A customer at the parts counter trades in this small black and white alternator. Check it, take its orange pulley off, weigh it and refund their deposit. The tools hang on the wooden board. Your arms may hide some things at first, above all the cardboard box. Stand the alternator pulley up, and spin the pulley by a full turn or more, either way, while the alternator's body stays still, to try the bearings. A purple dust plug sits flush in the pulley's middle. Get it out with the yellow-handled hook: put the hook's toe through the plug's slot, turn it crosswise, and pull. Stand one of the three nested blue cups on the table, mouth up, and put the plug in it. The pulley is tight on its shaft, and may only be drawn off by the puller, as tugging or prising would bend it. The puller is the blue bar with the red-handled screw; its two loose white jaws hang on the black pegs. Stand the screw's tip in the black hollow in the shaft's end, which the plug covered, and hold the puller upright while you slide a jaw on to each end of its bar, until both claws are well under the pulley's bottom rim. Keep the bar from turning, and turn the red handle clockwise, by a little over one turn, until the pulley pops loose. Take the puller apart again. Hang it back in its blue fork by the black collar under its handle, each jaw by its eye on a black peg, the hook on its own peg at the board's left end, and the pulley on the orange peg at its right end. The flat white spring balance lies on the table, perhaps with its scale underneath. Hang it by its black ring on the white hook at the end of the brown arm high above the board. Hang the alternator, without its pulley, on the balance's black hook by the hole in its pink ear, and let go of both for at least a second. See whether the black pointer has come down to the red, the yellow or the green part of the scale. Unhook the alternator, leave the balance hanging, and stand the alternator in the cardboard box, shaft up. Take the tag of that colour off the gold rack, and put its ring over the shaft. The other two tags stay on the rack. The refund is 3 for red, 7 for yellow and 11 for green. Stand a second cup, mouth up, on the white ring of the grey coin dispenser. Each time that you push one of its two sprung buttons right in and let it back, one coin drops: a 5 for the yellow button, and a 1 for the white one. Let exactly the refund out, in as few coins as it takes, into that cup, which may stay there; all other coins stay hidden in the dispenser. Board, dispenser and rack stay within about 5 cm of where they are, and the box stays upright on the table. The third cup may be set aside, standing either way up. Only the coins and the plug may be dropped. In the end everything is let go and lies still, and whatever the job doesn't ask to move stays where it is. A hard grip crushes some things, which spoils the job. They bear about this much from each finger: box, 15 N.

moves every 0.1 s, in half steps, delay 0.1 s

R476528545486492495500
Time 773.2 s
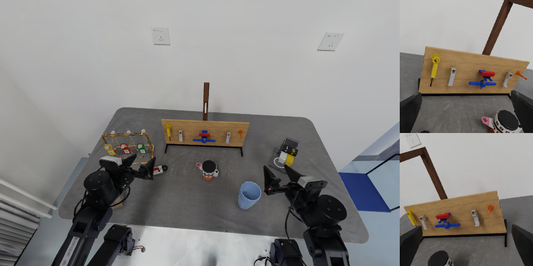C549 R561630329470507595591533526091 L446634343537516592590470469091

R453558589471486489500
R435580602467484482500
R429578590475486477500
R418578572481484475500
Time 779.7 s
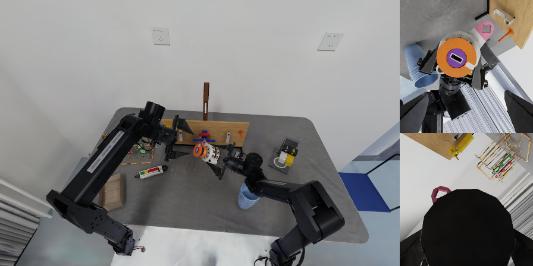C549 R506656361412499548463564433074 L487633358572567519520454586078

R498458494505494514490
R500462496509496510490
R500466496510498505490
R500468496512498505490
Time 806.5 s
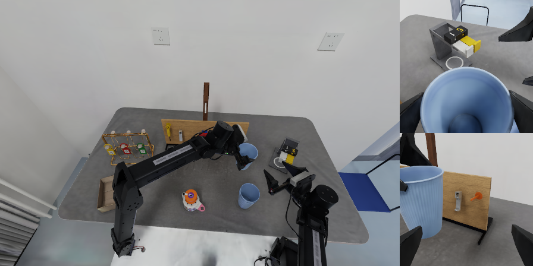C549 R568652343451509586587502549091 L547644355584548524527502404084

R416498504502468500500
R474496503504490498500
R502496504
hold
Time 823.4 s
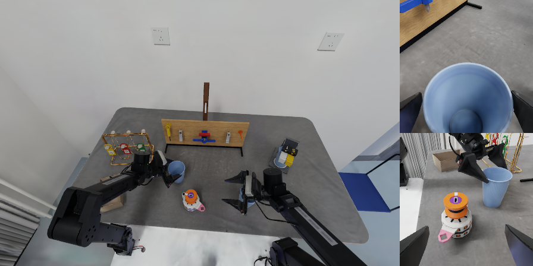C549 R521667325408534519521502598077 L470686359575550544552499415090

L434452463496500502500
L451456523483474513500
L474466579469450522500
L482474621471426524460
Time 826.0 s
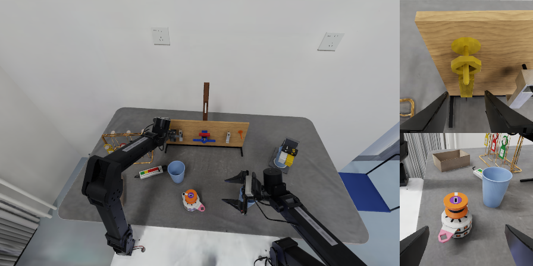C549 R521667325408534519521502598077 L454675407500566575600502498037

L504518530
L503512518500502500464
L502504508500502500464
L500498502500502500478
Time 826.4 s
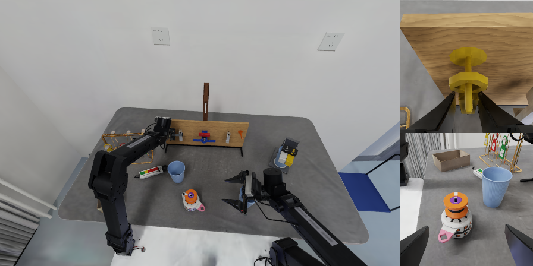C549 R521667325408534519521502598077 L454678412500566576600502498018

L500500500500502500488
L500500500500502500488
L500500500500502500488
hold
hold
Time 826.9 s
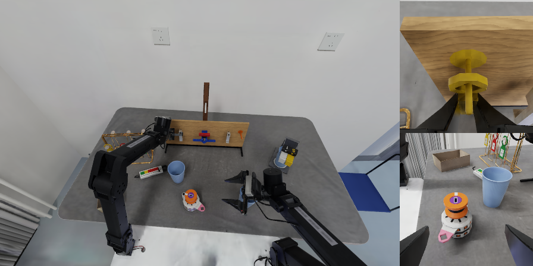C549 R521667325408534519521502598077 L454677412500565576600502498013

hold
hold
R466528500500498498500 L499494484
R430554502500498494500 L498488466
R414568509 L499484448
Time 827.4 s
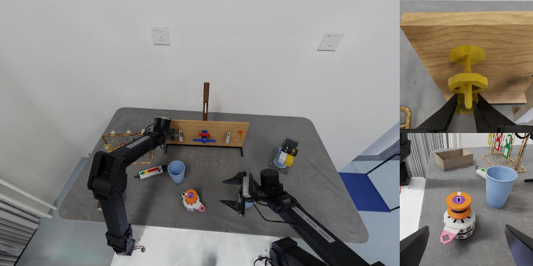C549 R517670324408535516518502598077 L454677410501566576600501497013

R415562516504508500500 L499486440
R415558516504508506500 L510476423494518504490
R413556517505508510500 L523464407488536509490
R445528515504508508500 L544454394483562511490
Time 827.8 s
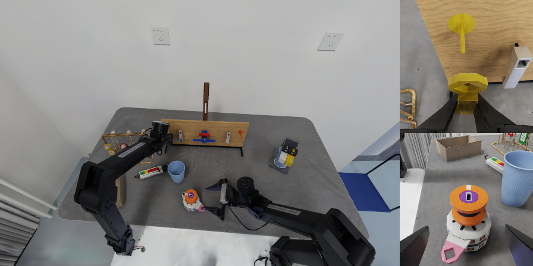C549 R500685323408537515517503598077 L455673398505567574600503491013

R479502513506508506500 L556456383479578513490
R497492510504506502500 L562464377479588513490
R500502506 L564466374483590511490
R502504506 L563476373488592505490
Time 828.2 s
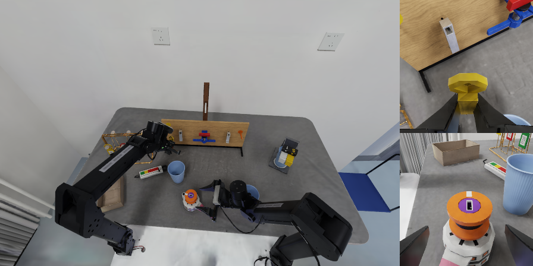C549 R495687324407533518519502598077 L465664377532575558584506446013

R502502506 L563482371490592501490
R502502504 L565492368494592492490
L567498366495592488490
L563508367499588482490
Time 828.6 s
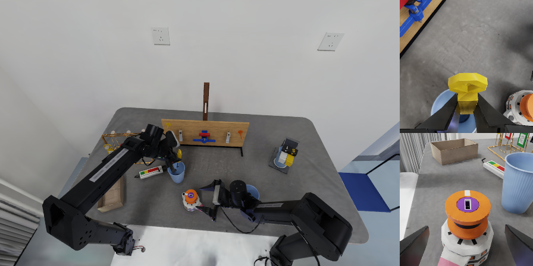C549 R495687325408534518520502598077 L475661356555577532548502412013

L561514371499584478490
L550516389501570476490
L543514408501556476490
L529508436501538480490
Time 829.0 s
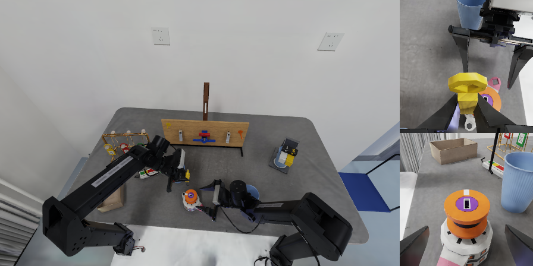C549 R496687325408534519520502598077 L486665331573569496495500400013

L522502459501524484490
L511498477499512490490
L505494486498506494490
L501494490
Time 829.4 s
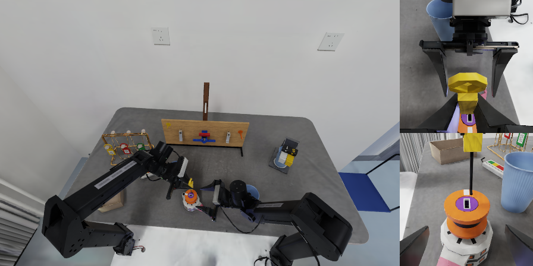C549 R496687325408534519521502598077 L489666325576563487481502402014

L501496490
L501494490
L501494490
L502496492
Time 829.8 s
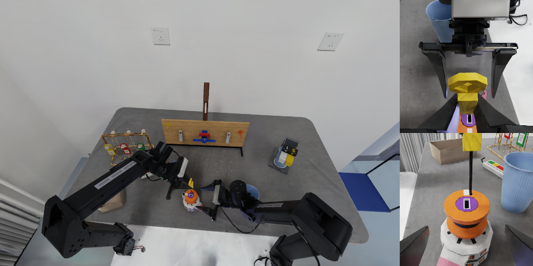C549 R496687325408534519521502598077 L489666324577563486481502402014

L500498494
hold
hold
hold
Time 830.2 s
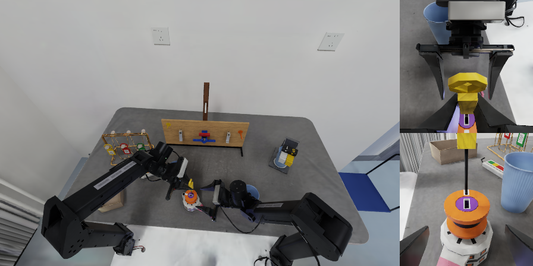C549 R496687325408534519521502598077 L489665323577562485480501402014

hold
R482506505 L496508502
R464512508500500502500 L494516502
R456512510 L492522504502502500490
R459508512500500504500 L492522506
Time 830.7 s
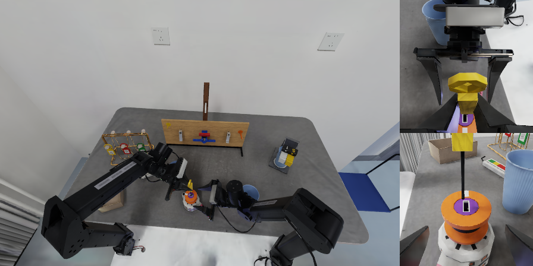C549 R492689326408535518520502598077 L489667323577562485480500402014

R465506512 L496514506
R468508508 L498504504
R480504503500500502463
R492500500500500502463
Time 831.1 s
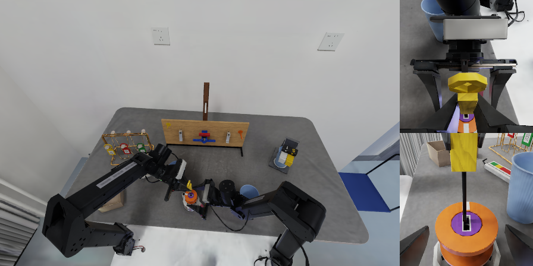C549 R486691327408534518520503598077 L488669324577562485480501402014

R498500500500500500476
R498500500502500500490
R498500500500500500490
R498500500500500500490
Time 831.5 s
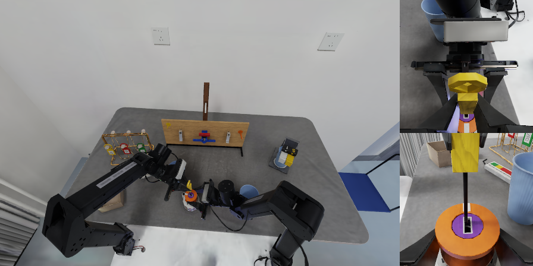C549 R485691327407533518520503598050 L488669324577562485480501402014

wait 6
L500502500
L500504500
L500504500
hold
L500506502
L500512500
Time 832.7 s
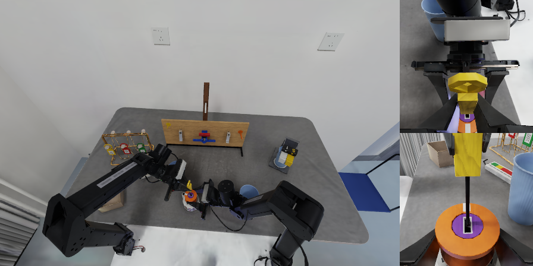C549 R485691327407533518520503598050 L488670324577562485480501402014

L500516500
L500514500
L500508502
L500504500
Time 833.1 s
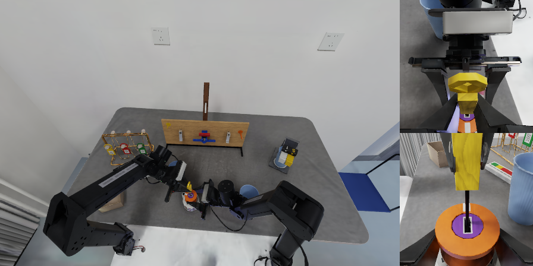C549 R485691327407533518520503598050 L488672324577562485480501402014

hold
hold
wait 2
L502500500500480500490
L504502502500462500490
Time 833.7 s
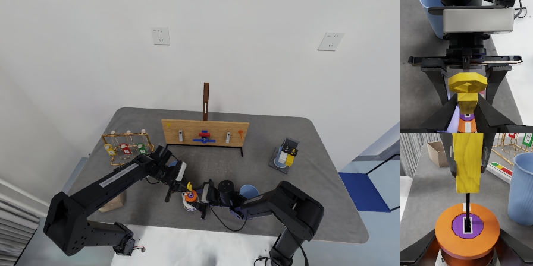C549 R485691327407533518520503598050 L488673324577562486481502402014

L504500508498444502490
L503502510496434502490
L501502510494430500490
L499500512494430498490
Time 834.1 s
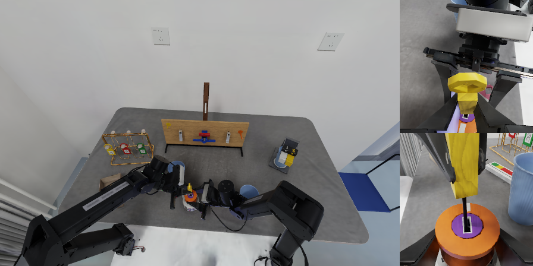C549 R485691327407533518520503598050 L489673324577562512512504401014

L497500512494430498490
L497500512496428498490
L495502512496428498490
L493502512496428496490
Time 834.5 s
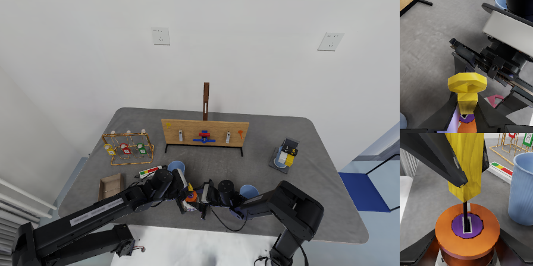C549 R485691327407533518520503598050 L489673326566563541550504414014

L491500511498428496490
L491500511498426498490
L489500511498428498490
L485500511500430498490
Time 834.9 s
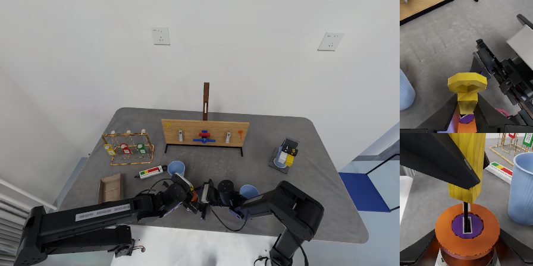C549 R485691327407533518520503598050 L490673327544563564581503441013

L484502507500438498490
L484502507500448498490
L486502505502462498490
L488502505502474500490
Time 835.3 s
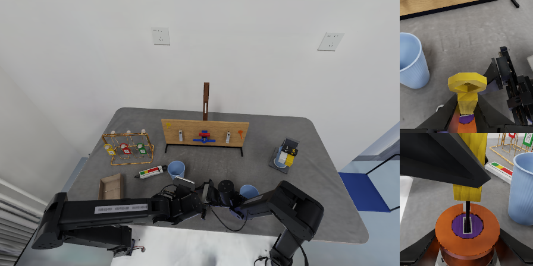C549 R485691327407533518520503598050 L489673329522563574596501471013

L488502505502486502490
L490502505502492502490
L492494502
L492488502
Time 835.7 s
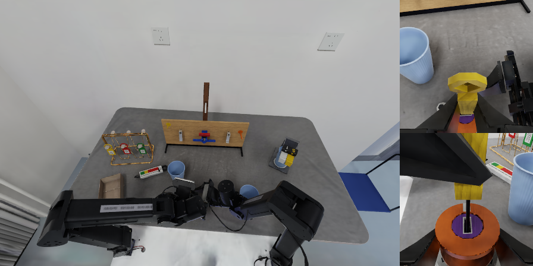C549 R485691327407533518520503598050 L488673329517563576598500479013

L492480504
L494476504
L494474500512498499490
L494470496522498497490
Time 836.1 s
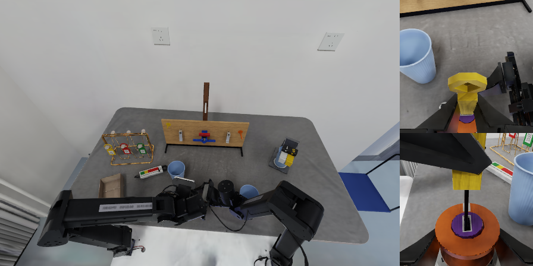C549 R485691327407533517520503598050 L488672329516564575598501479014

R502500504 L492464492536496492490
R505500510 L492458494547494487490
R505502514502506498490 L494452494551492485490
R507506514502508498490 L494446494553492485490
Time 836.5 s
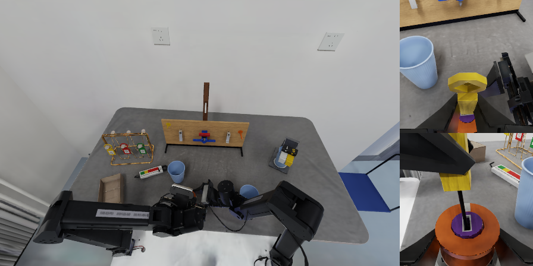C549 R484690325406532514516503599050 L487671325518552584597504477014

R509508514500508496490 L496450500539492486490
R509512514498508494490 L496454506527492487490
R509516512498508494490 L499454510519492487490
R509514512498508494490 L499454510519492487490
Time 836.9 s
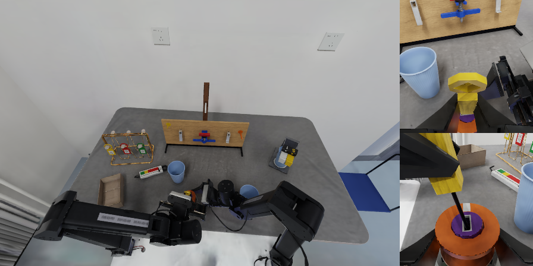C549 R483689326406530514516502599050 L486670323519541589597505477014

R509514512498508494490 L499454510519492489490
R509514512498508494490 L499454510519492489490
R509514512498508494490 L499458510517492489490
R509518512498508494490 L499462510515492489490
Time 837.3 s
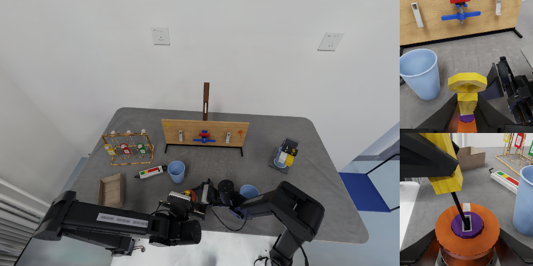C549 R483688326405529515516501599050 L486669323519540590597505477014

R511522509496508492490 L499466510514492491490
R510526507493508490490 L500472508512492491490
R510532505491506488490 L500478506510494493490
R493496482498490502490 L492532500493502512490
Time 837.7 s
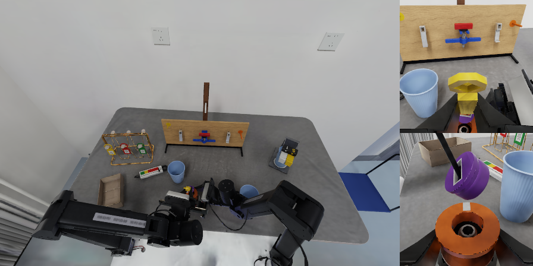C549 R486691330409534523525502597049 L487658325519527595598496482014

R491498472498486504490 L492548496487506519490
R491498472498486504490 L498534496489506513490
R491496476498488502490 L500522496492504508490
R493498478498488502490 L500512498496502504490
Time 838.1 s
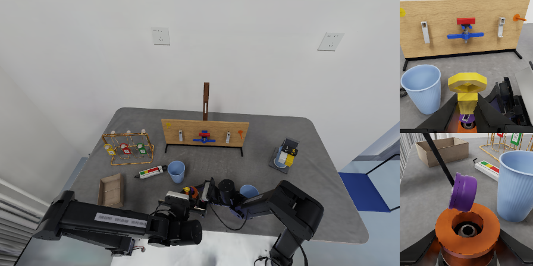C549 R486691331409534524526502597049 L486662325518530594598500482014

R493498480498490502490 L500506498
R493498486500492502490
R496498492
R498498496
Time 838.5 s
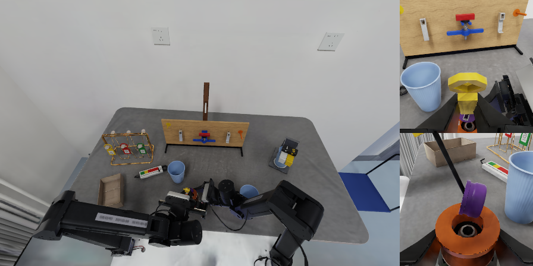C549 R485691328408534520522503598049 L486663325518532593598501481014

hold
hold
hold
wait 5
R500498502500500500526 L497484514498494500490
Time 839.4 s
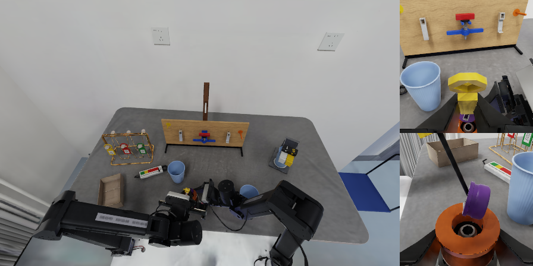C549 R485691328407533518520503598049 L486663325518532593598501481014

R500498502500500500526 L491470526498488500490
R500498504500502500518 L481476555498476500490
R502500506 L472494574498466502490
R502500508 L464502582498462502490
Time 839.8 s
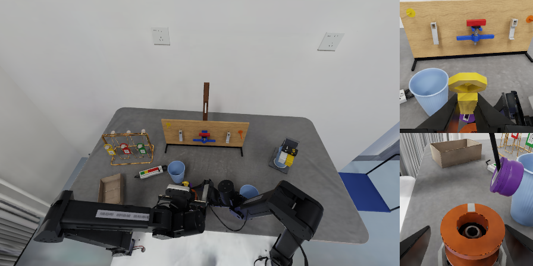C549 R485691327407533517519503598074 L484660332507533594600501492014

R502500508 L460502580498462498490
R502500506 L458502576498464498490
L456504572498466498490
L461502560498472498490
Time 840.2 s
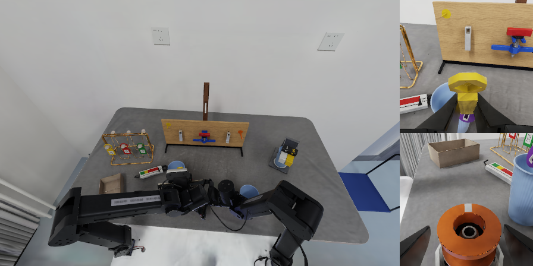C549 R485691327407533518520503598074 L476661346486534593599502514014

L466502548498476498490
L478500531500484498490
L485502521500490498490
L495500510
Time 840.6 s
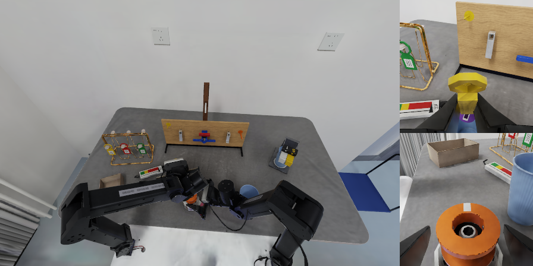C549 R485691328407533518520503598074 L469662356471536589595502530014

L500498506
L502496502
L502496502
hold
hold
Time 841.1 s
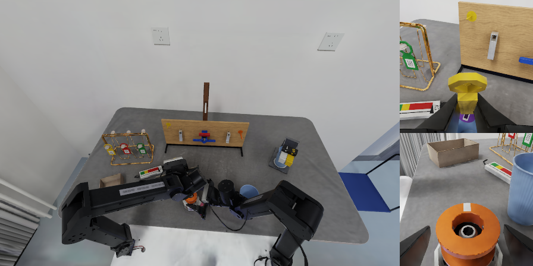C549 R485691328407533518520503598074 L468662357470536588595501532014

hold
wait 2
L497512510482500495490
L493520520465500490490
L493528524455502486490
